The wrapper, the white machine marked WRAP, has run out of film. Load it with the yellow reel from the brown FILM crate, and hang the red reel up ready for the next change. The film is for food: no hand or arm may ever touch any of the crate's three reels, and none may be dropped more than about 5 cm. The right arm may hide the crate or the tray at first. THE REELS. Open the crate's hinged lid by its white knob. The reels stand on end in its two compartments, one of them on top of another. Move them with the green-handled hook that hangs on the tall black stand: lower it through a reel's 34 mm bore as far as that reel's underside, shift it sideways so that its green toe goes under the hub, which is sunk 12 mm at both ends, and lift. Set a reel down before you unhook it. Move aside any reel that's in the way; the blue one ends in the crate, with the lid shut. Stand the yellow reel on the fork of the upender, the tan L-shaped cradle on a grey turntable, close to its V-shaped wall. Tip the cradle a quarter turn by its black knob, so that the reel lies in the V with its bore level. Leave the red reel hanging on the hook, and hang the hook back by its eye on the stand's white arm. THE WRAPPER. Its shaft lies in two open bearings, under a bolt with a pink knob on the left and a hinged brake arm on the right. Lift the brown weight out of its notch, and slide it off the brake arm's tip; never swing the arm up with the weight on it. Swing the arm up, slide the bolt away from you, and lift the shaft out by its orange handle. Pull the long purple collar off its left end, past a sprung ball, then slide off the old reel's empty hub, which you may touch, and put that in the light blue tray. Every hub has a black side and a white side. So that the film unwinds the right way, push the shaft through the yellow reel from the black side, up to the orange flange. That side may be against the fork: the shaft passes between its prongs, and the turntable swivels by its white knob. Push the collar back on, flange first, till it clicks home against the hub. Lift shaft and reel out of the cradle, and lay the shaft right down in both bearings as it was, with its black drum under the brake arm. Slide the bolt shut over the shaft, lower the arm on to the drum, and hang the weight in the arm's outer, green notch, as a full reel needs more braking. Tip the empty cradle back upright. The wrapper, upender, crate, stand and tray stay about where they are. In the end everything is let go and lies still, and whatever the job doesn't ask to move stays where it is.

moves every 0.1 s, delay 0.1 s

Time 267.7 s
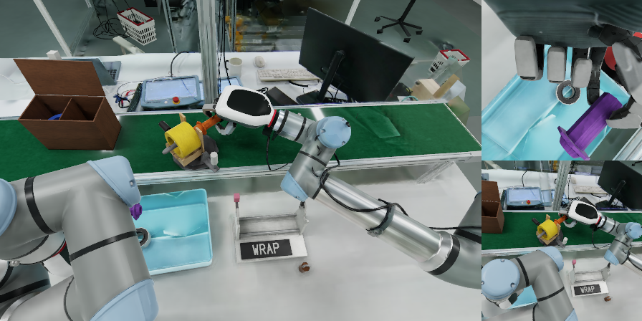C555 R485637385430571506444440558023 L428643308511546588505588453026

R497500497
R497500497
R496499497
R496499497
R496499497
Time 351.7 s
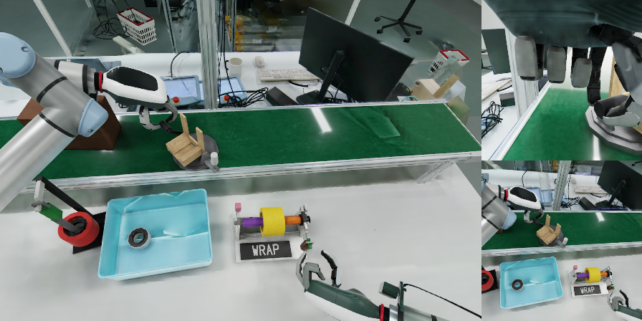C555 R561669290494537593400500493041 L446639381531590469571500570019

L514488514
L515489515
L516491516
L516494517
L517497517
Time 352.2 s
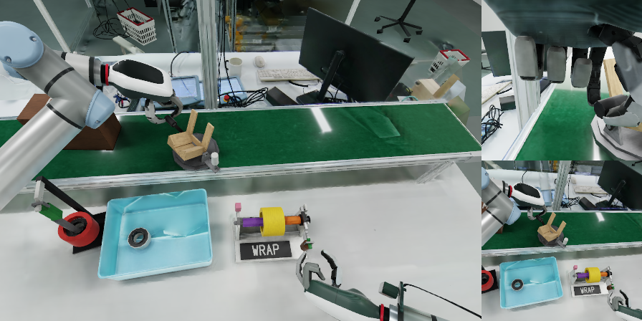C555 R561669290494537593400500493041 L450636385531590468571500570019

L517499517
L517502517
L517505517
L516507517
L516510516
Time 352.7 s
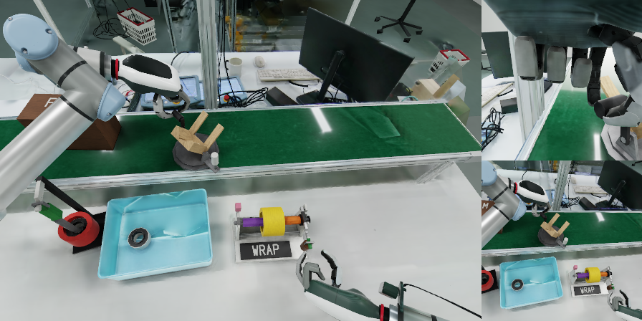C555 R561669290494537593400500493041 L455636390531590468571500570019

L515513515
L513516513
L509513509
L505510506
L502507503
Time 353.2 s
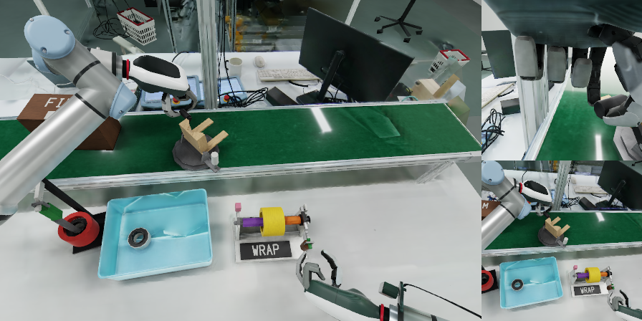C555 R561669290494537593400500493041 L460639394531590469571500570019

L501505501
L500504500500500501529
L500503499500500500529
L500502499500500500520
L500501500500500500507
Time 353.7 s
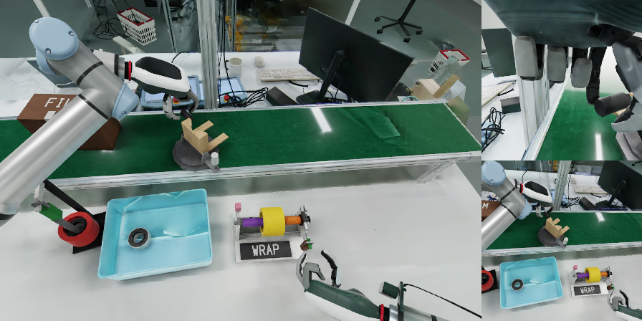C555 R561669290494537593400500493041 L460640394531590468571500570036

L500500500500500500505
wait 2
L498494502
L496487504
L492477508
L489466512
L494458505501492502500
L499452496502485504500
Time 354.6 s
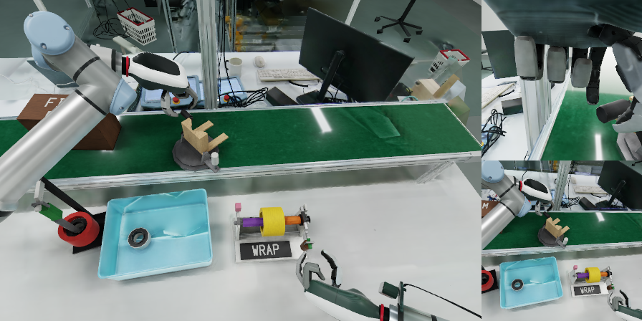C555 R561669290494537593400500493041 L459636396531590468571500570037

L505448487503478506500
L510446481504474508500
L511445478504471509500
L513447475503470509500
L513447473503470509500
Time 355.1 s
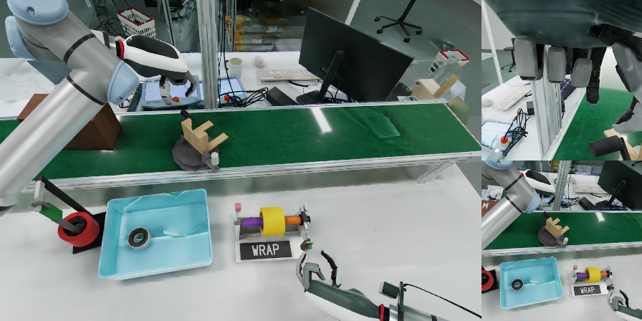C555 R561669290494537593400500493041 L461621393531592478554502584037

L513447473503470509500
L513447473503470509500
L513447473503470509500
L512446472503469509500
L512446472504469509500
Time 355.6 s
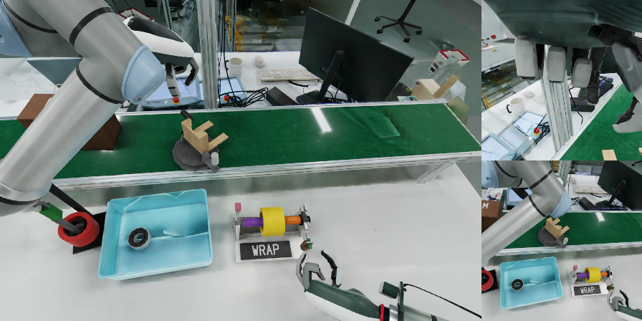C555 R561669290494537593400500493041 L465605385528595490525503597037

L512446472504469510500
L513446472504469510500
L509458478503477507500
L506471485502484505500
L503482491501491503500
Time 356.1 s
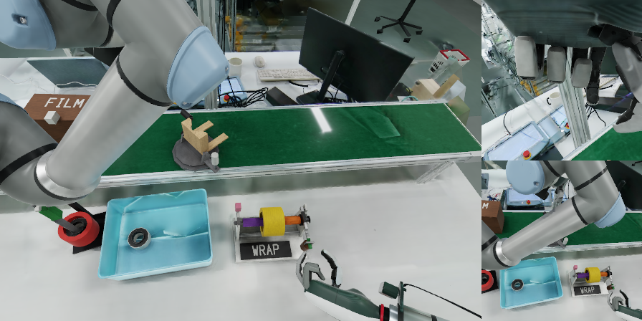C555 R561669290494537593400500493041 L469591378520598501494500600037

L501491495500496501500
L501495497
L501497499
hold
hold
